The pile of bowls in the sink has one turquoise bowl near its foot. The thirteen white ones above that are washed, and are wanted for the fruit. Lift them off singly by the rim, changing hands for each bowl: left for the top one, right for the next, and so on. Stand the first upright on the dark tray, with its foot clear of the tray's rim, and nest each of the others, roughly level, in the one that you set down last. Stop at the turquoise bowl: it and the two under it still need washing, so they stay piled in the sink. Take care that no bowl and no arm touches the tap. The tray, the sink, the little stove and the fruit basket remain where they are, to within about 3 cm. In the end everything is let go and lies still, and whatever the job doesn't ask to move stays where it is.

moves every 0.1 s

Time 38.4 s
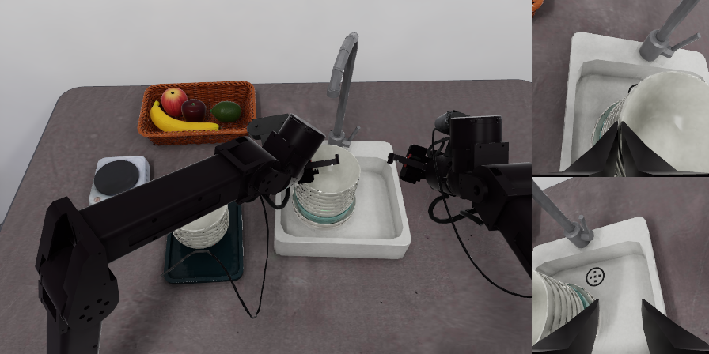C551 R567641368488568572594531487032 L516648377525569568596471494002

L500486500
L494470498500498499500
L488458496500496499498
L467460491500491499498
L449467487501488499498
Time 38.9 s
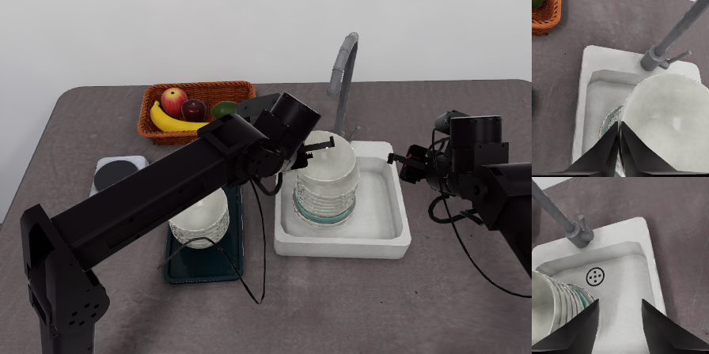C551 R567641368488568572594531487032 L509635374521570568596472499002

R491500503 L432487486501484499498
R480500505 L426502486501483499498
R472500509 L425513487501482498498
R469498511 L427516488502482497498
R469497512 L429518488503483497498
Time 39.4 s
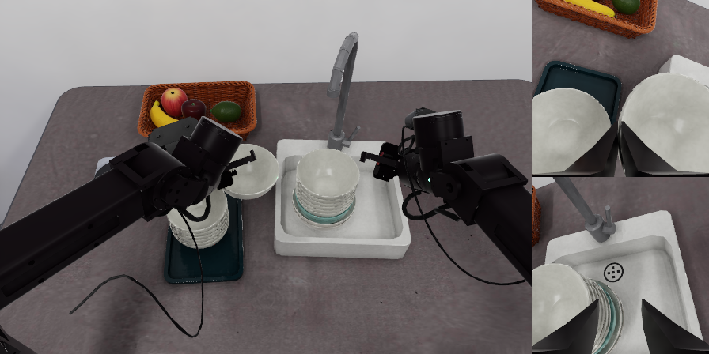C551 R555641370486569571595530490032 L474640365502571571593473524002

R470498511502503501500 L430520488503485497498
R477499510501503500500 L445516491503489498498
R484498508 L459511494503493498498
R494498505 L481503498503497497498
R499499502 L494497501503499497498
